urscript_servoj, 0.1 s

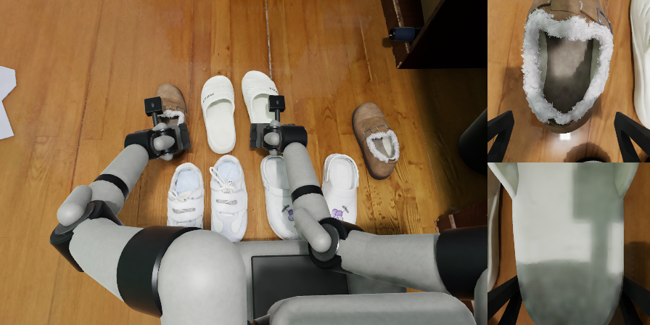R joints 7 -35 4 -69 -28 44 1, 526 31 46, 49 14 -86, 4 -99 -14, 81. L joints -29 43 -48 -68 77 23 15, 498 318 90, 50 1 -86, 14 -99 7, 89. Camera 50 128 988, 38 -2 -92, -3 -100 1
servoj([0.1241, -0.6115, 0.0673, -1.2038, -0.4876, 0.7602, 0.0146]) # right
rq_move(26) # right
servoj([-0.5016, 0.7473, -0.8356, -1.1861, 1.3490, 0.3931, 0.2583]) # left
rq_move(3) # left

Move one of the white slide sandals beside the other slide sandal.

servoj([0.0977, -0.6030, 0.0645, -1.1677, -0.4478, 0.7383, 0.0501]) # right
rq_move(142) # right
rq_move(0) # left
